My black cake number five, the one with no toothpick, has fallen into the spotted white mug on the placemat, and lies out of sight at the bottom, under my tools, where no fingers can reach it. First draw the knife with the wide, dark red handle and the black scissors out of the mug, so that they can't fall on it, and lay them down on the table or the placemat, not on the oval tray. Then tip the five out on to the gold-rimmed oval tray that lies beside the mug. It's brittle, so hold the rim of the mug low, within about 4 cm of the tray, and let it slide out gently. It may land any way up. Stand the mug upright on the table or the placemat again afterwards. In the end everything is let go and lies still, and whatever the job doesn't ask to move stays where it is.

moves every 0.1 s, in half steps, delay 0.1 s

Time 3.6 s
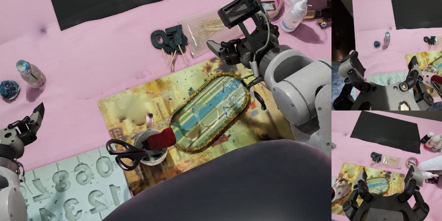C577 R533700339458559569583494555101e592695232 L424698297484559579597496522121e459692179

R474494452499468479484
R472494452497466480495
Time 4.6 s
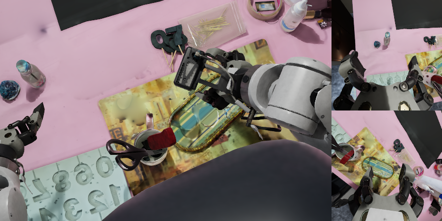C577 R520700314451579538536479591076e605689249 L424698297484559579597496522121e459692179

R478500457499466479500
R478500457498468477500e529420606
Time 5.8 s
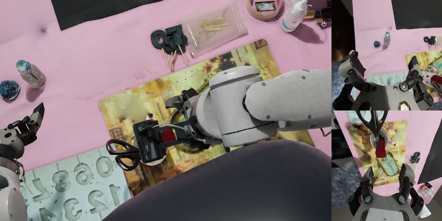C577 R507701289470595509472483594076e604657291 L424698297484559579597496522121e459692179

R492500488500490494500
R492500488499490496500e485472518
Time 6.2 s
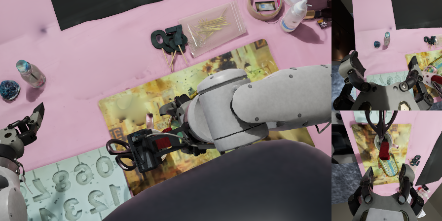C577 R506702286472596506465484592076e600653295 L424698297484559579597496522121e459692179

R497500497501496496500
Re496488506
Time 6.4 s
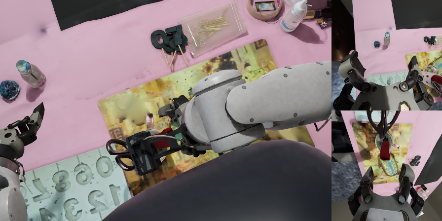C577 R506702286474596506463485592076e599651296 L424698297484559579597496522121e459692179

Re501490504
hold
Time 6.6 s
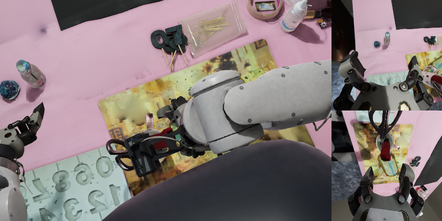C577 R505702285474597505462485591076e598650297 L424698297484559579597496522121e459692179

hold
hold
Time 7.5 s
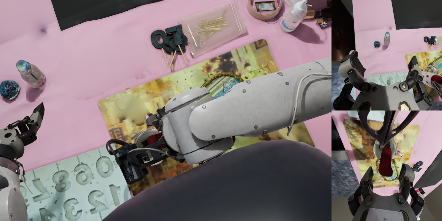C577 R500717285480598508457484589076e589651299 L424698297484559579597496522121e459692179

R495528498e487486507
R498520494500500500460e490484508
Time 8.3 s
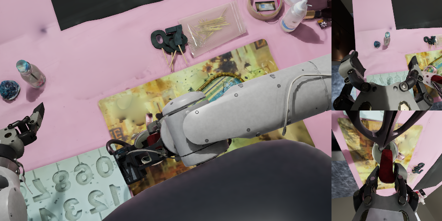C577 R499721285480598509457483589040e588649300 L424698297484559579597496522121e459692179

R506480500
R515460499
R525440504494510506490
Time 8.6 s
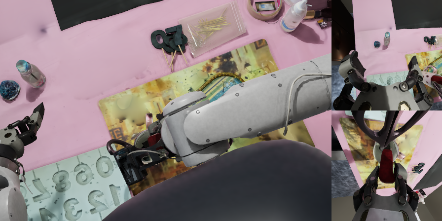C577 R500719285481598508457484589040e589648300 L424698297484559579597496522121e459692179

R531432508487518511490e561452499
R538430512484524514490e580448491
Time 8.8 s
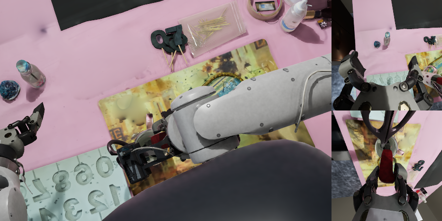C577 R503713284478597505461487591040e593645300 L424698297484559579597496522121e459692179

R540428518483528517490
R542430517481530517490
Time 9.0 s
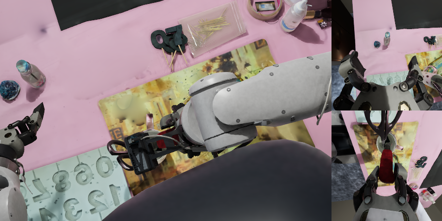C577 R506706285474596500469491595040e600640299 L424698297484559579597496522121e459692179

R542430517481532517490
R527458511491520510490
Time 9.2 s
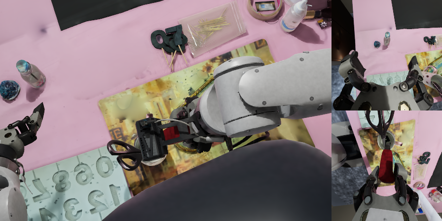C577 R510699285468595496480497598040e608638296 L424698297484559579597496522121e459692179

R512486511499506503490
hold
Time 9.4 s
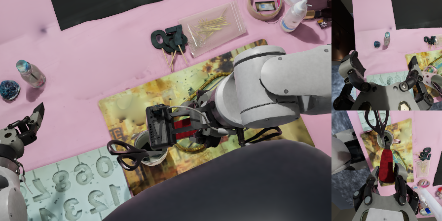C577 R512696287465594496485499599040e613637293 L424698297484559579597496522121e459692179

hold
hold
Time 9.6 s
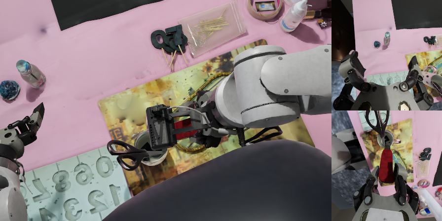C577 R512696287465594495485499599040e613637293 L424698297484559579597496522121e459692179

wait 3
R526510501500500506490
R554520502498500513490
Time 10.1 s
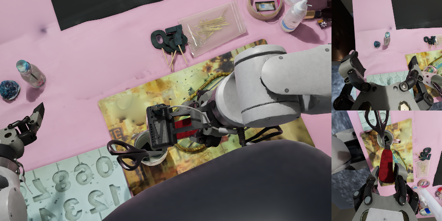C577 R512696287465594495485499599040e614637293 L424698297484559579597496522121e459692179

R575530501496502514490
R554524502496504508490
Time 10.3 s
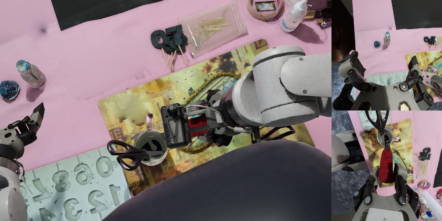C577 R518698287458591495484498599040e623636287 L424698297484559579597496522121e459692179

R553524500496504508490
R559526498498500513490
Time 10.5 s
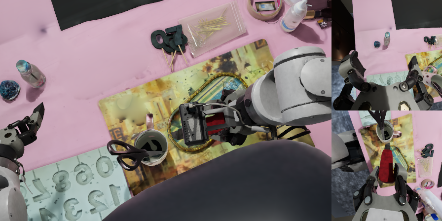C577 R523700288456589495485498599040e630635280 L424698297484559579597496522121e459692179

R577532500496502514490
R553522500496504508490
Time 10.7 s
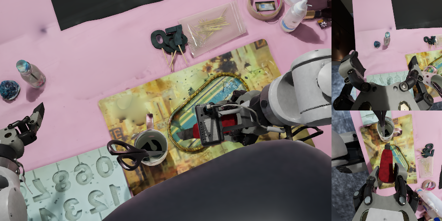C577 R529702288450587494484497599040e635633273 L424698297484559579597496522121e459692179

R553524500498504507490
R559526500498500513490
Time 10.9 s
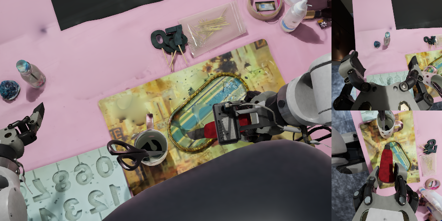C577 R533703288449586494485498599040e639632268 L424698297484559579597496522121e459692179

R577534500496502512490
R554524502496504506490
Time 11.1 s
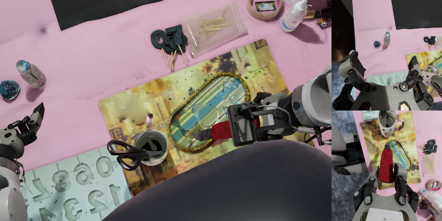C577 R539706289443582493484497599040e643629261 L424698297484559579597496522121e459692179

R551526501496504508490
R556530501497500516490
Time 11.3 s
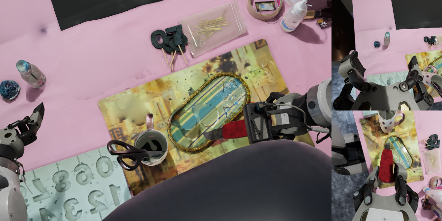C577 R544708289440580493485497599040e645626256 L424698297484559579597496522121e459692179

R575542501495502515490
R551530499496504508490
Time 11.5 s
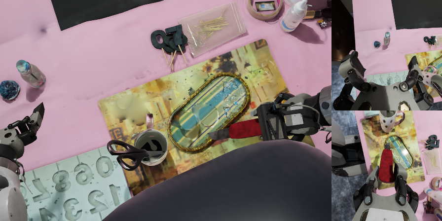C577 R550711289435576492484496599040e646625252 L424698297484559579597496522121e459692179

R546534498495502510490
R549540500497500520490
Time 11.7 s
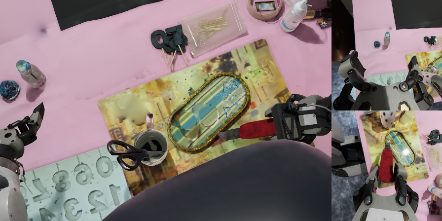C577 R554713290432573492485497599040e647624250 L424698297484559579597496522121e459692179

R566554500495502521490
R544538497496502512490e496496514
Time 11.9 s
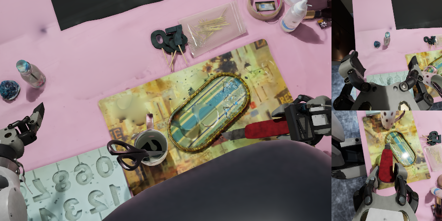C577 R559717290426567491485496599040e647624250 L424698297484559579597496522121e459692179

R533544497496500514490e492508531
R532552495495498523490
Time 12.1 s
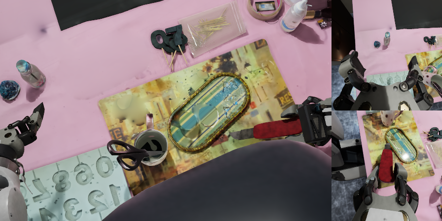C577 R563720291423563492486496599040e646624252 L424698297484559579597496522121e459692179

R540564494493500522490
R534564494493500522490
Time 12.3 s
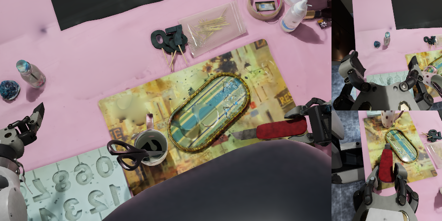C577 R566723291419558491486495599040e645626255 L424698297484559579597496522121e459692179

R527560492495498521490
R523556492496498518490
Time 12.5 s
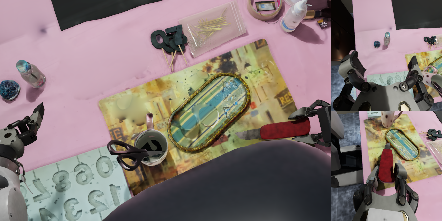C577 R570730291413549490487496599040e643631261 L424698297484559579597496522121e459692179

R516546492496498514490
R512538492497498510490
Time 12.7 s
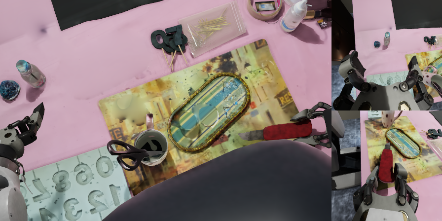C577 R572733291411544490487495599040e641635264 L424698297484559579597496522121e459692179

R506532494498498505490
R504526494498498505490
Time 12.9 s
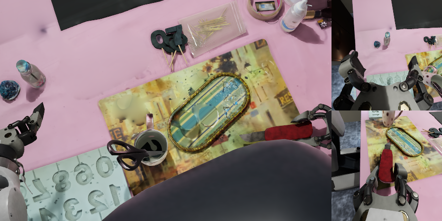C577 R573738291409540489486495599040e638640267 L424698297484559579597496522121e459692179

R502520493
R502514493
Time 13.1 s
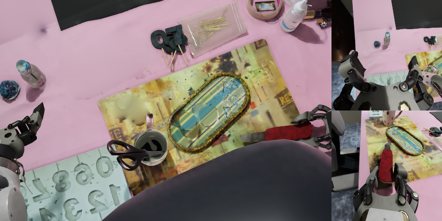C577 R574740291408539489486496599040e637642268 L424698297484559579597496522121e459692179

R500512494
R499514496
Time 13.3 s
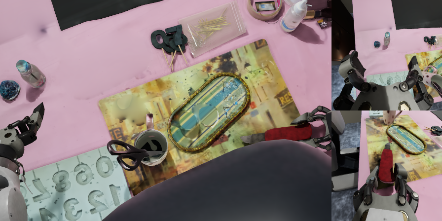C577 R574741291408538489486496599040e636643269 L424698297484559579597496522121e459692179

R498516494
R498516494
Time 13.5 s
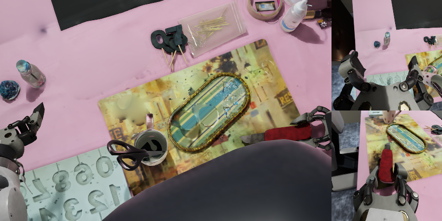C577 R574742291408538489486496599040e636644269 L424698297484559579597496522121e459692179

R498510494
R498504494498500501526
